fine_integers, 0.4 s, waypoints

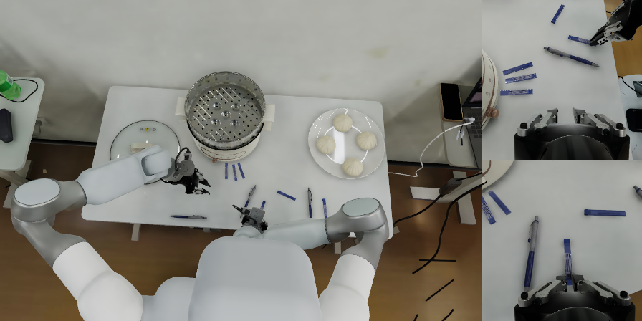R 356 -75 11, 47 -16 -87, -31 -95 1, 10. L 429 123 78, 1 -50 -87, -100 -1 -1, 26. Camera 59 -9 1381, 35 1 -93, 7 -100 1
35588,-7476,1102,29159,-4666,7781,985,42931,12331,7800,19430,-19240,5225,2612

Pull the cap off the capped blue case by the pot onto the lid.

35685,-7367,2443,29168,-4641,7791,0,42952,12336,7822,19416,-19255,5228,2738
